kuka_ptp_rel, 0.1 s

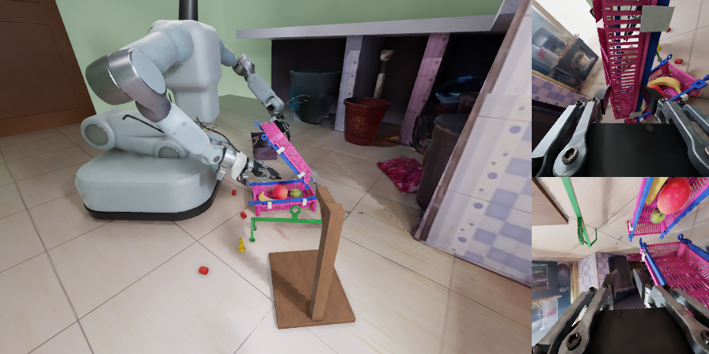R joints -53 12 -50 118 -124 -29 -35, 356 -248 257, 85 25 -47, -24 97 8, 32. L joints 12 -30 63 -96 -9 -28 15, 392 36 293, 16 -90 -41, -80 12 -58, 53. Camera 328 -1060 712, -2 87 -49, 100 3 0

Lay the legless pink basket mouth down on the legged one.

R: PTP_REL {A1 0.58, A2 -1.65, A3 0.23, A4 -0.25, A5 2.38, A6 2.15, A7 2.49}
R: GRIP(32.5)
L: PTP_REL {A1 1.87, A2 -0.33, A3 0.03, A4 0.09, A5 7.59, A6 0.86, A7 -5.67}
L: GRIP(12.5)
